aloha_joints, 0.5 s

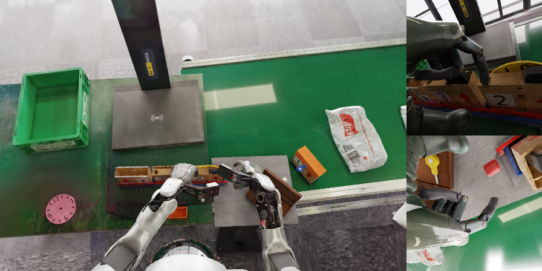R joints -24 -1 6 -89 46 42 23, 451 -173 106, -9 42 -90, 99 -2 -11, 70, tips 23 101 125, 22 182 122, 2 108 56, -15 114 66, -36 110 60. L joints -33 -11 -36 -83 -55 -42 30, 421 0 155, 0 -17 -99, -95 31 -5, 33, tips 21 -112 123, 23 -155 127, 2 -109 60, -15 -115 69, -37 -114 64. Camera 73 -34 1300, 43 -1 -90, -3 -100 -1
[-0.574, -0.190, -0.621, -1.448, -0.957, -0.739, 0.517, 0.36, 0.021, -0.112, 0.123, 0.023, -0.155, 0.127, 0.002, -0.109, 0.060, -0.015, -0.115, 0.069, -0.037, -0.114, 0.064, -0.421, -0.021, 0.109, -1.557, 0.802, 0.736, 0.407, 0.77, 0.023, 0.101, 0.125, 0.022, 0.182, 0.122, 0.002, 0.108, 0.056, -0.015, 0.114, 0.066, -0.036, 0.110, 0.060]

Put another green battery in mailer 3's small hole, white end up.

[-0.556, -0.210, -0.700, -1.411, -1.070, -0.726, 0.472, 0.40, 0.021, -0.113, 0.123, 0.023, -0.155, 0.126, 0.002, -0.109, 0.060, -0.015, -0.115, 0.069, -0.037, -0.114, 0.064, -0.421, -0.021, 0.109, -1.557, 0.802, 0.736, 0.407, 0.80, 0.023, 0.101, 0.125, 0.022, 0.182, 0.122, 0.002, 0.108, 0.056, -0.015, 0.114, 0.066, -0.036, 0.110, 0.060]
